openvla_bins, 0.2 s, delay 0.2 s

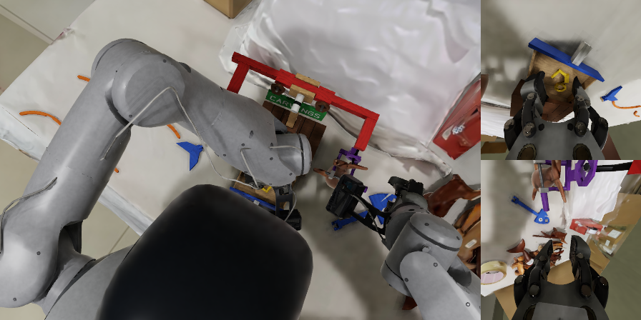R 281 62 986, 13 -28 95, 36 -88 -30, 33. L 57 50 1209, -4 23 97, -99 10 -6, 48. Camera 1221, 0 -23 -97

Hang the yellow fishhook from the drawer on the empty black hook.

128 128 128 128 128 128 71 128 128 128 128 127 126 11
